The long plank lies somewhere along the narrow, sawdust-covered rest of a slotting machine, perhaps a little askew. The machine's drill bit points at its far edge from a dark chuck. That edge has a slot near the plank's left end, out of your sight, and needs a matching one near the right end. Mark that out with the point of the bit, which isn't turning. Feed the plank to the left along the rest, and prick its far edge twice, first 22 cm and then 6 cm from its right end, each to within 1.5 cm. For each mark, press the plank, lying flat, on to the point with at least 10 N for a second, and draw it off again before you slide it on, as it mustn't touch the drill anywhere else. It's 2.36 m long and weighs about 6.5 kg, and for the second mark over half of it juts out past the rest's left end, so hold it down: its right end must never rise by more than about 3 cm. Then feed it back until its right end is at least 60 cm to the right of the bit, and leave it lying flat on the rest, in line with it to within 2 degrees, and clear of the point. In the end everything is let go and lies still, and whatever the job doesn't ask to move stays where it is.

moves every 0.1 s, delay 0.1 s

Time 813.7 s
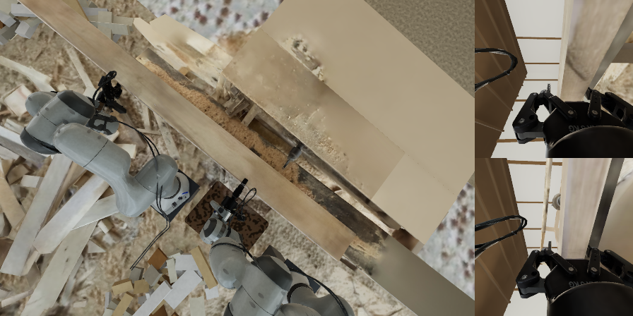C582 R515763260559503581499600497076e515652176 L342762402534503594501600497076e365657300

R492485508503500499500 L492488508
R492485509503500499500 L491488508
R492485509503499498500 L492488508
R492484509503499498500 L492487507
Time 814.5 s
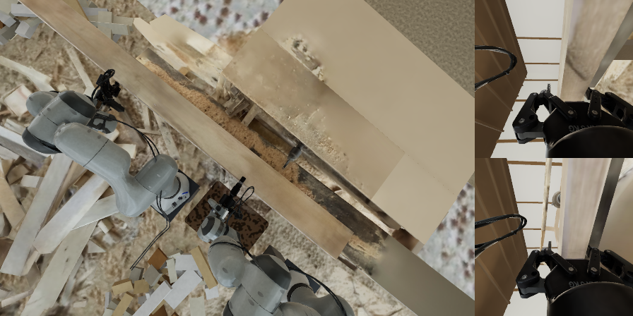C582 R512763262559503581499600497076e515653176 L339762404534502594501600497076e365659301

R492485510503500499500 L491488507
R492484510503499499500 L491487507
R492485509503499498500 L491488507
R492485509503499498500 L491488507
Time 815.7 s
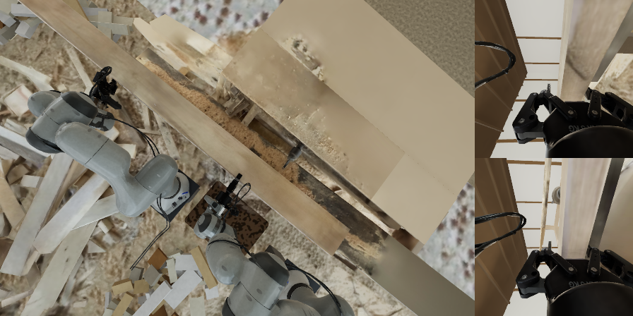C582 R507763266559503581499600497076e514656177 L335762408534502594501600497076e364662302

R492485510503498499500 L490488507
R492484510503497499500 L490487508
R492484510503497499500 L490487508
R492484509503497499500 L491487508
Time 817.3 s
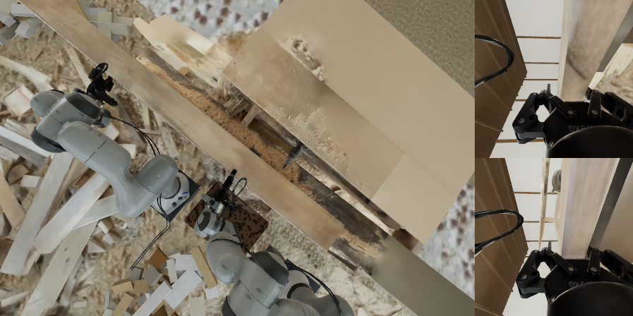C582 R501763272550503587499600497076e514656178 L328763413534502594501600497076e363667303

R493484509503497499500 L490486508
R492485508503498499500 L490486508
R492485508503498499500 L489486508
R492484509503497499500 L489487508
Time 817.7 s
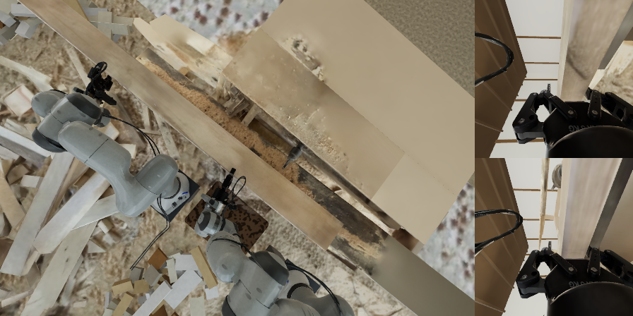C582 R499763273548503588499600497076e514656178 L327763414534502594501600497076e362668303

R492484509503497499500 L489487508
R493484509503497499500 L490486508
R493484508503498499500 L490486508
R496488505503499499500 L492489505
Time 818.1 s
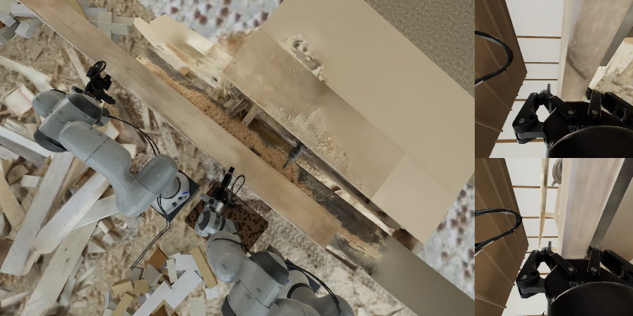C582 R498763275545503589500600497076e514657178 L326763415534502594501600497076e362670303

R498491503503500499500 L495492502
R500495502503501499500 L496496501
R500496501503501499500 L496498500
R500495500503501499500 L497498500
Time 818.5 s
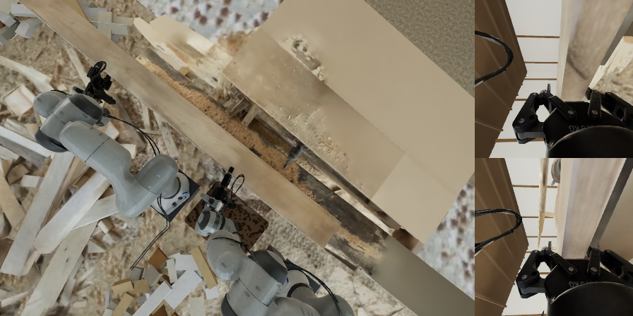C582 R498766275545502589500600497076e513659178 L325765415534502594501600498076e362671304

R499495500 L497497500
R499498500 L497500500
R499501500 L496503500
R499504500 L497506500
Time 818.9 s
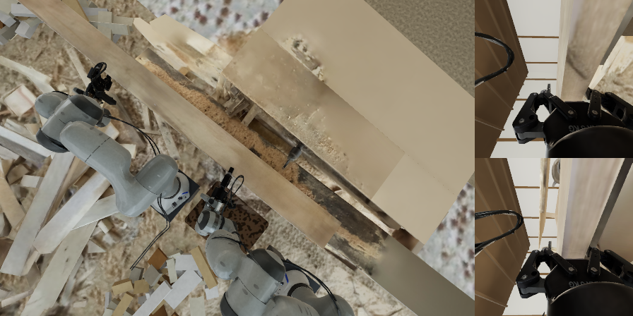C582 R498766274546500589501600500075e513660178 L325765415533500594501600499076e361673304

R499504500 L499505501
L500502501
hold
hold
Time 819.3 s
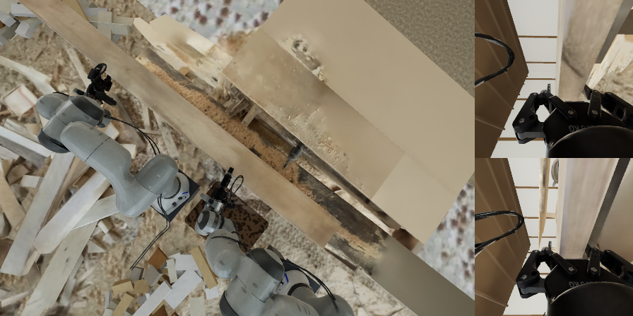C582 R497767275546500589501600500075e512661179 L324766415534500594501600500076e361674304

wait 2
R501496501 L501496502
R502492502 L502492503
R502489502 L502489502
R502487501 L501490501
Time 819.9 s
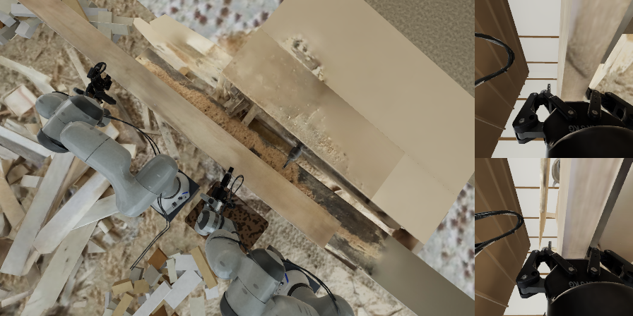C582 R497766275546501589500600499075e513660178 L325765416533501594501600499076e361672304

R502484501 L501487500
R502480500 L500483500
R501479500 L500481500
R501480500 L500481500
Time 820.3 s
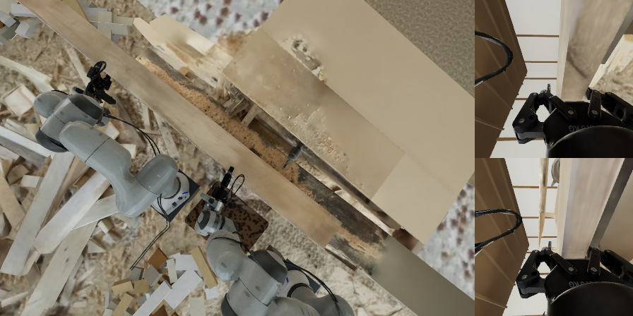C582 R498764275546502589499600498076e514658178 L325763416533502595501600498076e362671304

R500484501 L500484501
R500486501 L499486501
R499486502 L499487501
R499486502 L498487502
R498486503502499499500 L497487502
R497486504 L496487503
R496486505503498499500 L495487504
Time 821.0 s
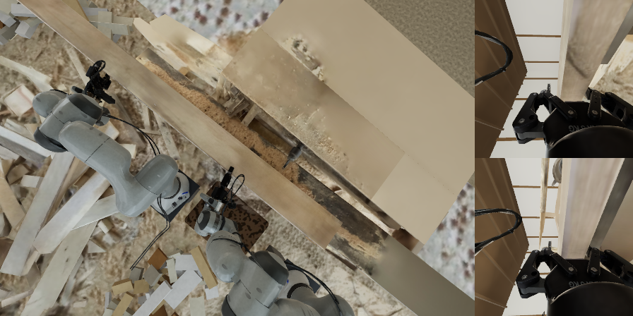C582 R497763275545503589499600497076e514657178 L325763416533502594501600497076e362670304

R495486506503498499500 L494487505
R494485508503498499500 L492486506
R493485509503498499500 L491486507
R493485510503497499500 L490486507
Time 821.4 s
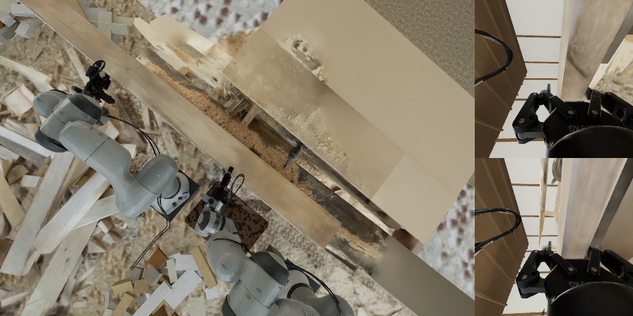C582 R497763275543503590499600497076e514656178 L324763416534502594501600497076e362671304

R493485510503497499500 L490486507
R492486509503497499500 L490486507
R492485509503497499500 L490486507
R492485509503497499500 L489486507
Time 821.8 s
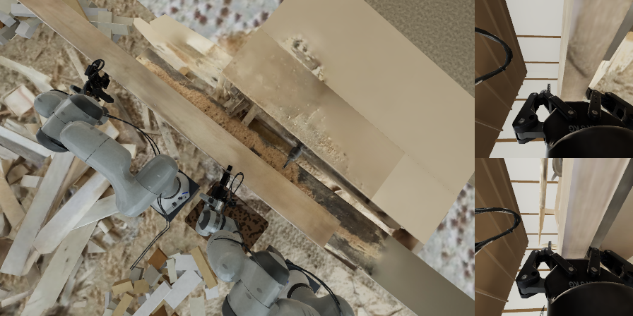C582 R495763277541503591500600497076e514657178 L323763417534502594501600497076e362672304

R493485509503497500500 L489486507
R493485509504498500500 L489486507
R493485509503498499500 L489486507
R492486509503498499500 L489487507
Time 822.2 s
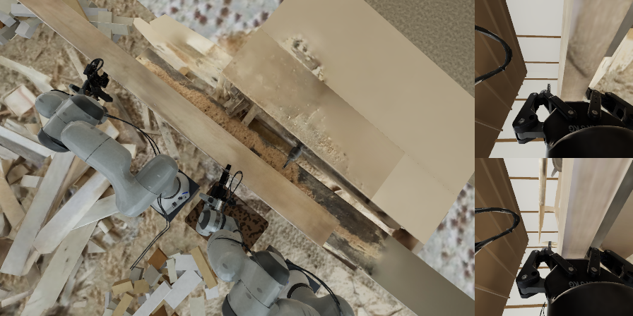C582 R494763278538503592499600497076e514657178 L321763418534502594501600497076e362674304

R492488509503497499500 L489488507
R493489509503497499500 L489489507
R493489510503497499500 L490489507
R492488511503497500500 L489488507
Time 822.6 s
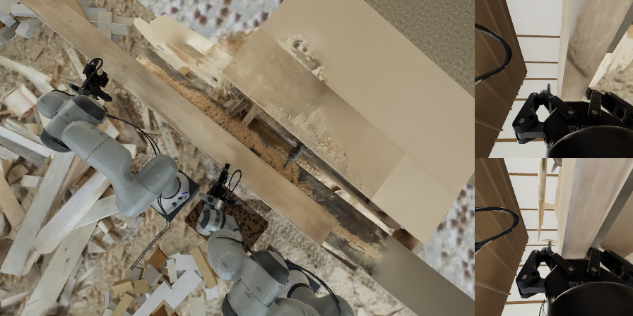C582 R492764279535503593500600497076e514658179 L320764420534502594501600498076e361676305

R490488512504497500500 L489488508
R490488511503497500500 L489488507
R491489510503497499500 L490489507
R491488509503497499500 L491489506
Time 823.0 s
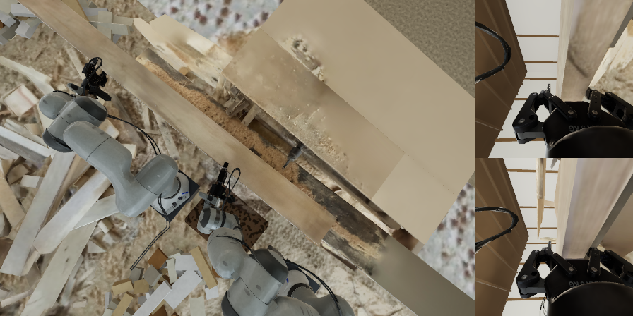C582 R490765281533503594500600497076e514659179 L318765421534502594501600498076e361679305

R491487510504498499500 L490489507
R491487510503498500500 L490488507
R491486510503497500500 L490488507
R491485509503497500500 L490488506
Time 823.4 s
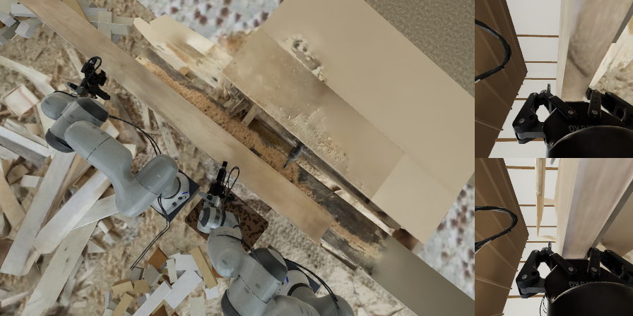C582 R489766283531503595500600497076e514660179 L316765423534502594501600498076e361681305

R492486509503497500500 L490488506
R491486509503498500500 L490488506
R491486510503498500500 L490488506
R491486510503498499500 L490489506
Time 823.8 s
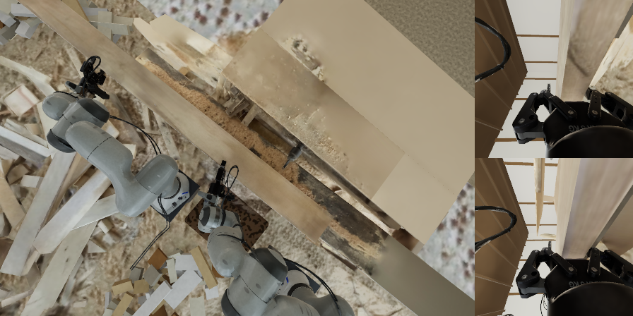C582 R487766284529503596499600497076e514660180 L315765424534502594501600498076e361683305

R491486510503497499500 L490489506
R491486510503497500500 L490488506
R491486510503497500500 L490488506
R491486510503498500500 L490489506
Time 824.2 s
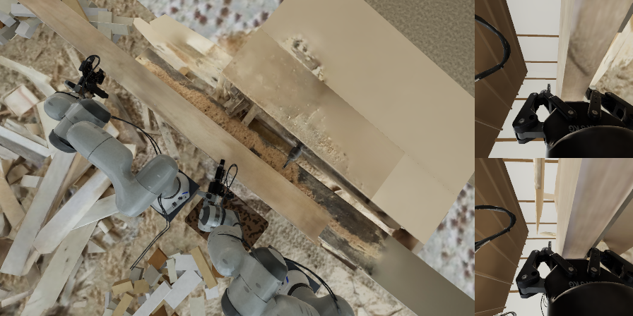C582 R486766285526503596500600497076e514660180 L313765425534502594501600498076e361685305

R491486510503498500500 L490489506
R491487510503497500500 L490488506
R491487509503497499500 L490489506
R491487509503497499500 L490489506
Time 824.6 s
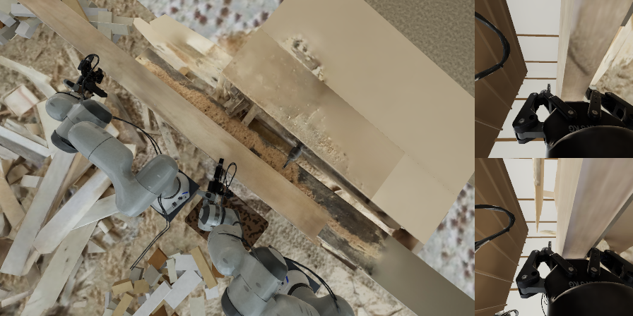C582 R484766286524503597500600497076e514661180 L312765426534501594501600498076e361687306

R491486509503498500500 L490489506
R491487510503498500500 L490489507
R491487510503498500500 L490489506
R491487510503497500500 L490489506
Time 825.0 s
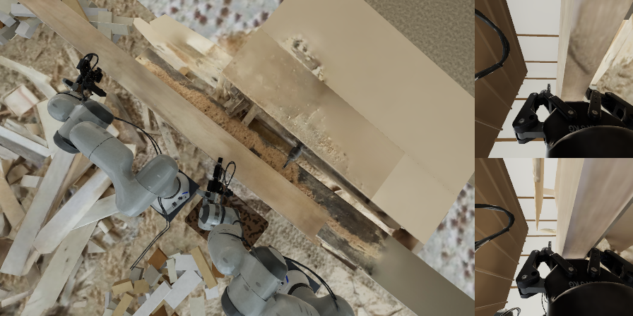C582 R483766288523503597500600497076e514661180 L310765428534501594501600498076e361689306

R491487510503497500500 L491489506
R491487509503498500500 L490489506501498500500
R490487509 L490489506
R490487509 L490489506502497500500
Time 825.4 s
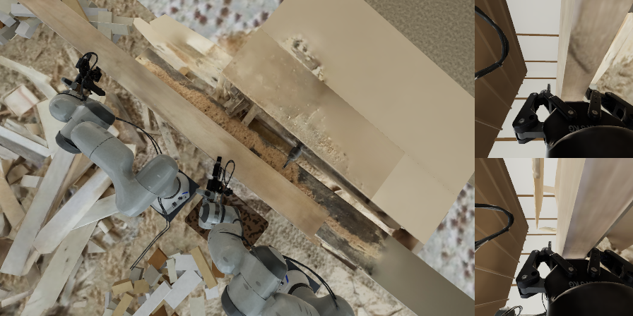C582 R481766289521502598500600498076e514662181 L309765429533502594501600497076e361691306

R490487509 L490489506502496500500
R490487509 L491489506502496500500
R490487510 L491489506502496500500
R494489506 L494490503502499500500
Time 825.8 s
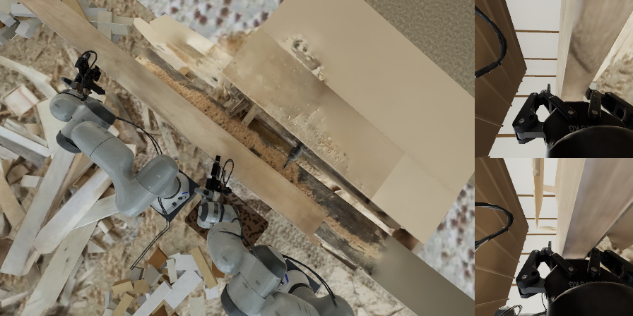C582 R480766290521502598500600498076e513663181 L307765430529502596501600498076e361691306

R498490502 L497492500
R499490502 L498492500
R499493501 L498495499502501500500
R500496500 L499498498
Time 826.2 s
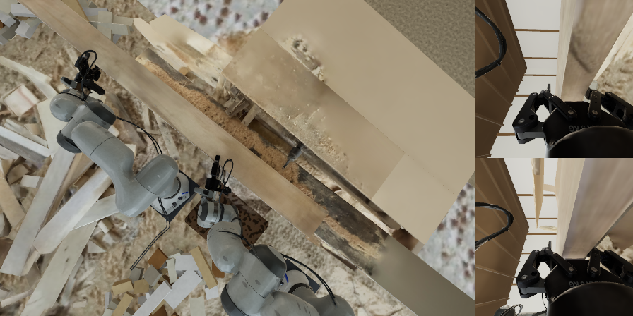C582 R479766290520502598500600498076e513663181 L307765430529502596501600498076e361692306

R500497500 L499499498502502500500
R499500499 L498502498
R499503499 L498505499
R499504499 L499506499
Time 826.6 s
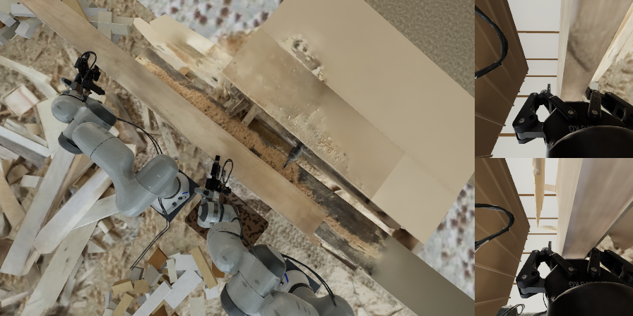C582 R479766290520500598500600500075e513664181 L306766430530500595501600500076e361694306

R499504500 L501503500
hold
hold
hold
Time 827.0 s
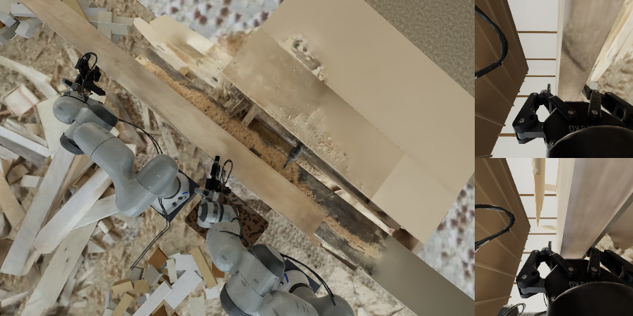C582 R479767290520500598500600500075e513665181 L306766430531500595501600500076e361696305

hold
R506504492500503500500 L502503495499501500500
R511507484500505500500 L503506490500503500500
R519505476500508500500 L508505487
R525500476500510500500 L511502487
R525497480500510500500 L513500491
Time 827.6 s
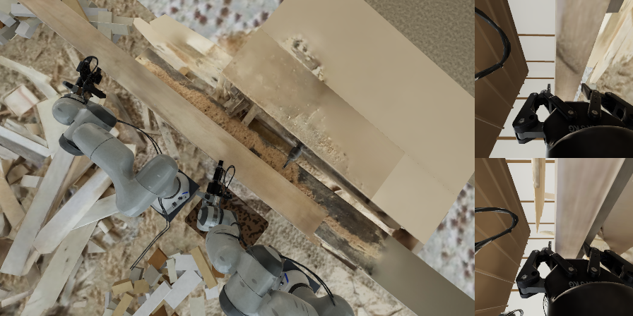C582 R487769282531500595500600500075e512665180 L309769425534500594501600500076e360693305

R524498480500511500500 L516498489
R526500477500513500500 L519500485
R521500480500511500500 L518500485
R521499481500510500500 L517498485
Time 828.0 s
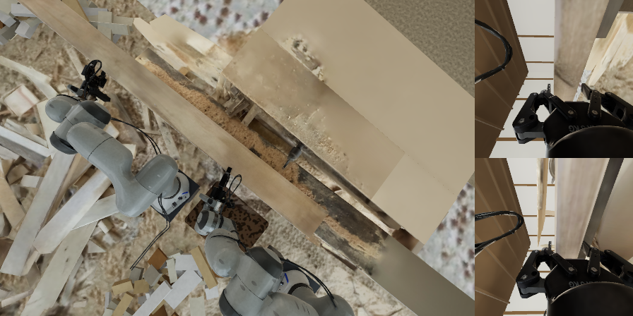C582 R497769273547500588500600500075e512663179 L316769420534500594501600499076e360684304

R526498480500512500500 L519498485
R522498481500511500500 L519499485
R520499481500505500500 L517498487
R524500479 L517499487
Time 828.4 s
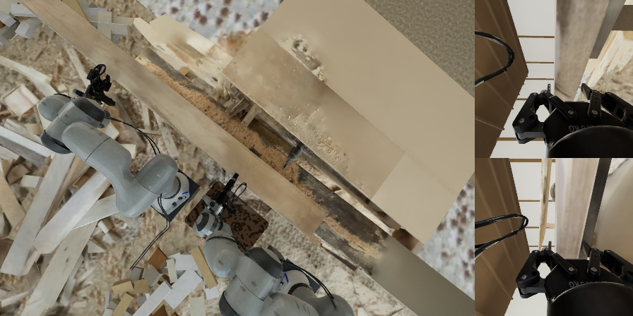C582 R505769266559500581500600500075e512661178 L323768414534500594501600499076e360676303

R529499476 L518500485
R527498477 L518499485
R526498478 L518498485
R526499478 L519498486
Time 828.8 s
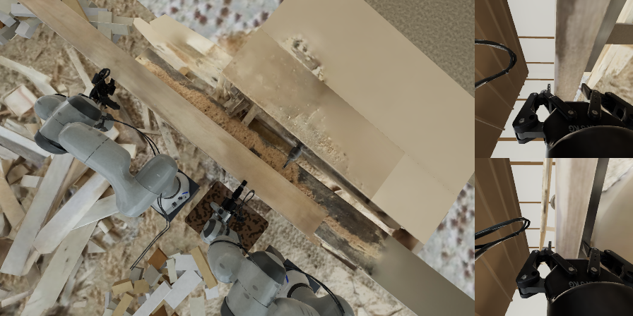C582 R516769257558500581500600500075e513657177 L330768409534500594501600500076e361671302

R526498478 L518498486
R527498477 L518498486
R526499478 L518499486
R526499478 L518499485
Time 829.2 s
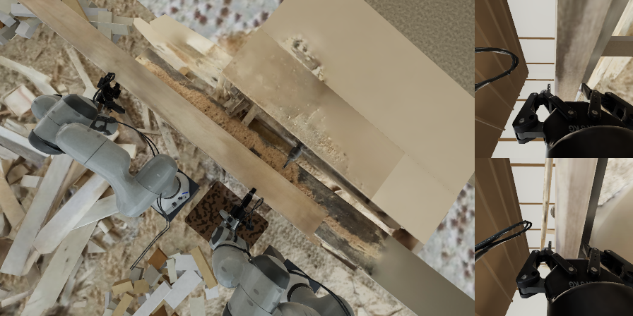C582 R528769246558500581500600500075e515653176 L338768402534500594501600500076e362665301

R526499478 L518499485
R526498477 L518498486
R525498478 L517498487
R523498481 L514499489
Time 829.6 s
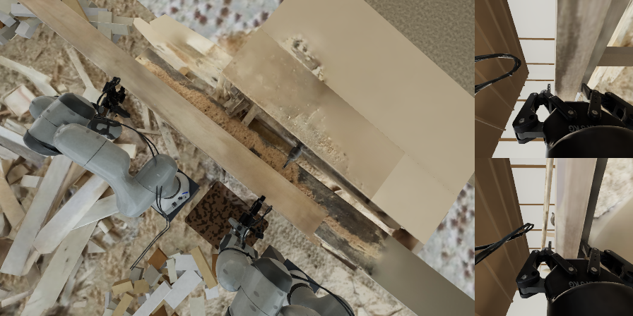C582 R539769237558500581500600500075e516650175 L346768396534500594501600500076e363661299

R520499483 L511499491
R515499487 L509499493
R508499493 L505499496
R507498495 L505499498
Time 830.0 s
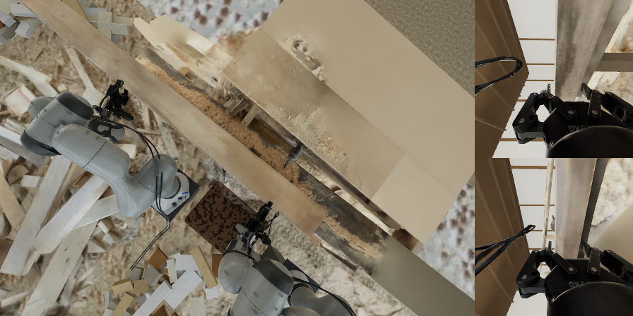C582 R545769232558500581500600500075e516649174 L349768393534500594501600500076e363658299

R509499495 L505499499
R510499494 L507499498
R508499496 L505499498
R506499498 L504500499
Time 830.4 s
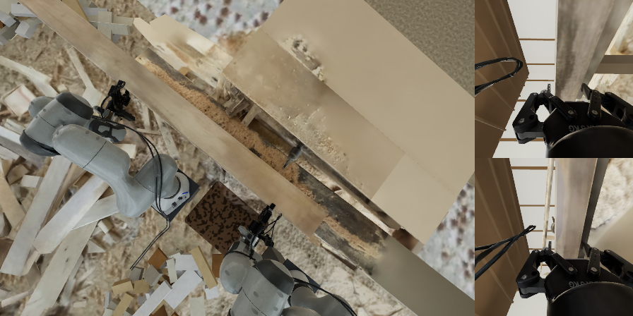C582 R548769230558500581500600500075e516649174 L352768392534500594501600500076e364658299

R507499497 L504500500
R507500497 L505500499
R506500498 L505499499
R504499499500500500460 L503499499500499500460
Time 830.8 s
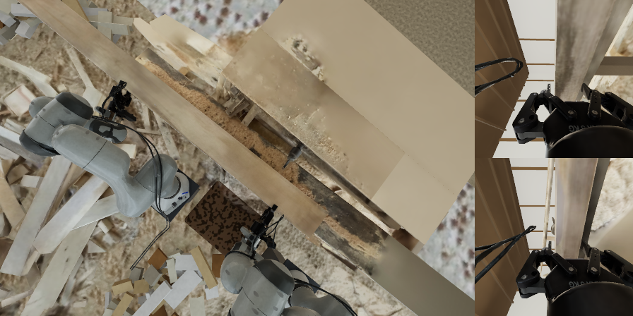C582 R551769228558500581500600500075e516649174 L353768392534500594501600500076e364657299

R502499500500500500460 L501499500500499500460
R500500501500500500460 L500500501500499501460
R500500501500500500460 L500500501500500501460
R500500500499500501460 L500501501499500500460
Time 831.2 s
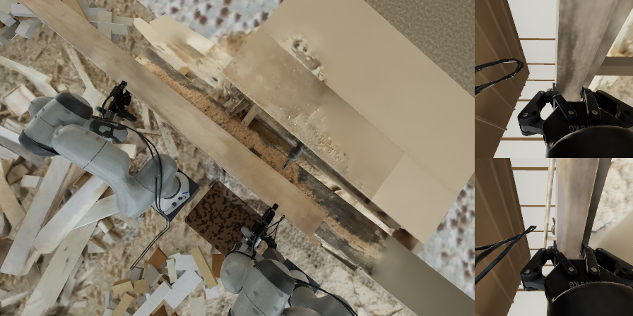C582 R551768228558499581501600500053e516649174 L353768392533499594501600500053e364657298

R500500500499500501460 L500501501499500500460
R500500500499500501460 L500501501499500500460
hold
hold
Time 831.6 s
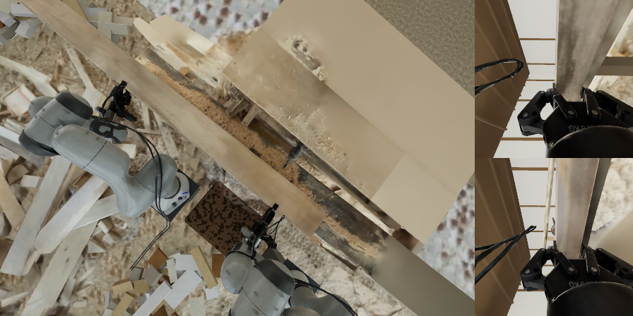C582 R551768228559500581500600500053e517648174 L353768392533499594501600500053e364657298

hold
hold
hold
hold
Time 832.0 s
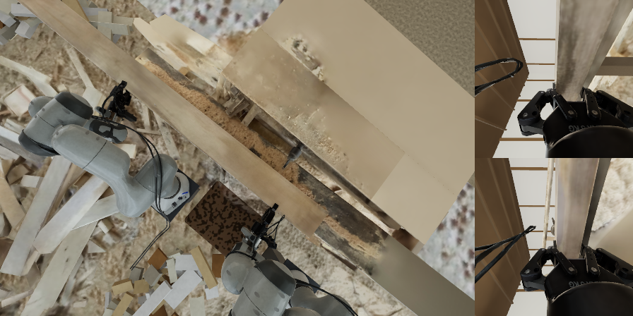C582 R551768228558501581500600499053e517648174 L353768392533500594501600499053e364656298

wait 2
R499498500 L500498501
R499496499 L500494501
R498494500 L499492501
R497493501 L498489501
R496494502 L498488501
R495495504 L497486502
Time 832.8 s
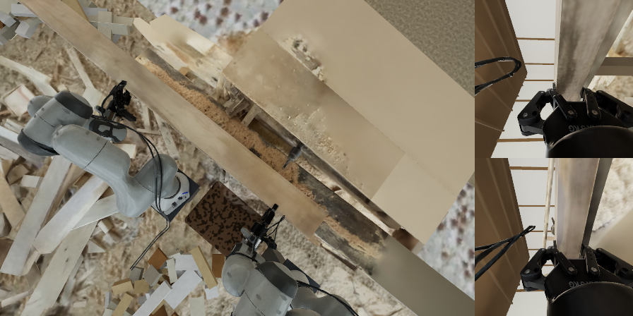C582 R551767228558501581500600499053e518646174 L353768392533502594501600497053e365655298

R496495504 L497487502
R496496505 L497487502503500500490
R495496506 L496487503503500500490
R494496506 L495487503503500500490
R494496507 L494487504503500500490
R493496507 L494487505503499500490
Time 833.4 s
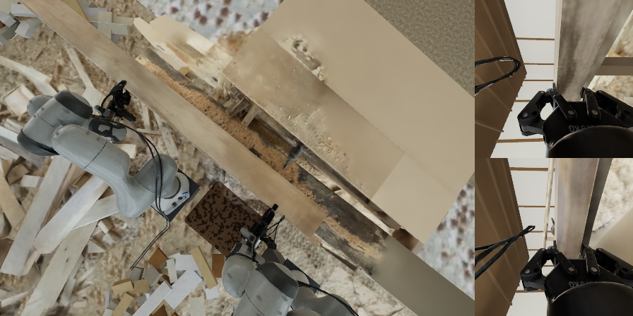C582 R550767228559502581499600498053e518646173 L353768392533503594501600496053e365655298

R493496508 L493486505504499500490
R492496508 L493486505504499500490
R492496508 L493486505504499500490
R492495508 L493486505504499500490
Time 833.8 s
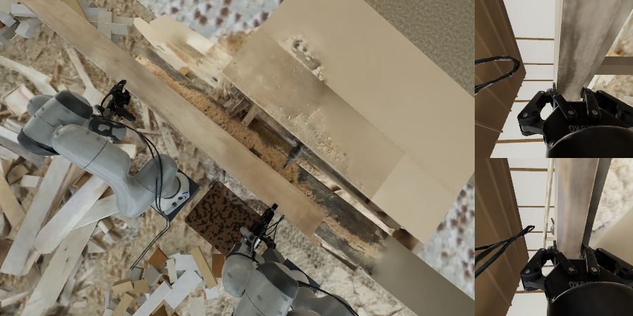C582 R550767228559502580499600498053e518646174 L353768393533504594500600496053e365655298

R492495508 L493486504504499499490
R492495508 L493486505504500499490
R492495508 L492486505505500499490
R492495508 L492486505505499499490
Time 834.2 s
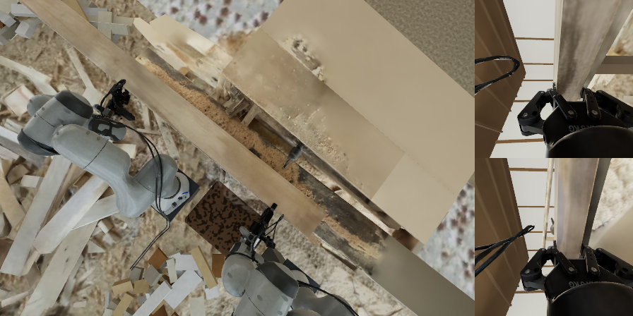C582 R549767229559502580499600498053e518646174 L352768393533504594500600496053e365655299

R493495508 L493486504504499499490
R493495508 L493486504504499500490
R492495509 L492486505504499500490
R492495509502499498490 L492486505504499499490
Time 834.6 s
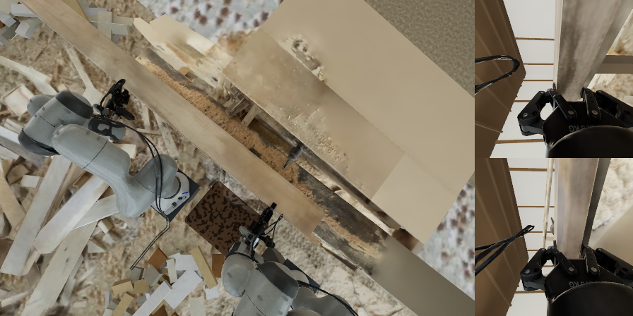C582 R549767229559503580499600498053e518646174 L351768394534504594500600496053e365655299

R492494509502499498490 L492486505504499499490
R492494508502498498490 L492486504505499499490
R492494508502498499490 L492486504505499499490
R492494508502498499490 L492486504505499499490
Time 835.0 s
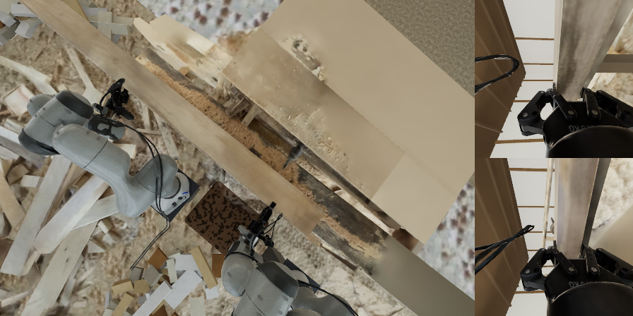C582 R548767230559502580499600498053e518646174 L351768394533504594501600496053e365656299

R492494508 L492486505504499499490
R492494509 L492486505504499500490
R492495509 L492486505504499500490
R492495509 L492486505504499500490
